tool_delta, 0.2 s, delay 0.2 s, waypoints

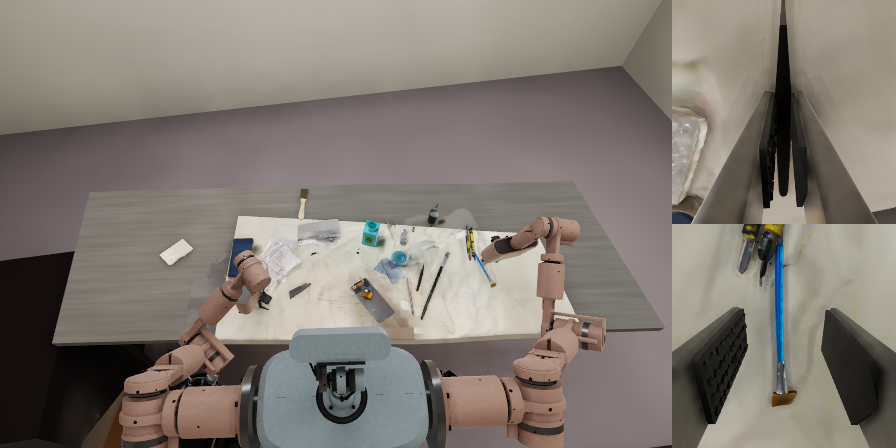R 515 1269 723, -11 97 23, 96 4 27, 41. L -292 1300 580, -7 100 4, -40 1 -92, 7. Camera 1315, -2 82 57, 100 2 0

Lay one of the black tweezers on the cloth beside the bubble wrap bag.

R499500503501500499501 L500499500500500500524
